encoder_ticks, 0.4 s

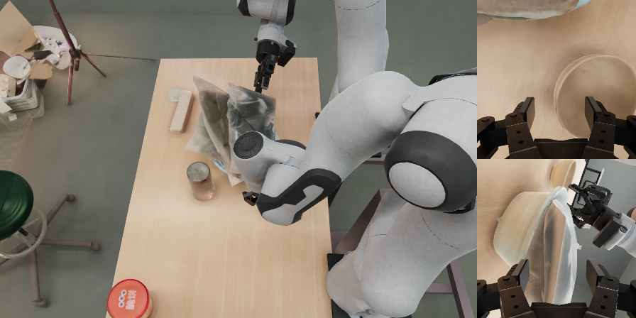R joints -16 19 -37 -146 48 83 32, 260 -321 141, 14 96 -24, -30 27 91, 56. L joints -20 -5 -22 -164 -27 149 11, 223 31 65, -23 -6 -97, -93 -28 24, 50. Camera 300 485 1053, 2 -51 -86, -100 -4 0
1863,2262,1626,388,2593,2992,2408,56,1821,1989,1796,176,1745,3747,2171,50

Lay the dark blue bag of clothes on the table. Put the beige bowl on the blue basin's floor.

1895,2243,1661,337,2655,3041,2383,56,1815,2046,1789,172,1736,3811,2180,50
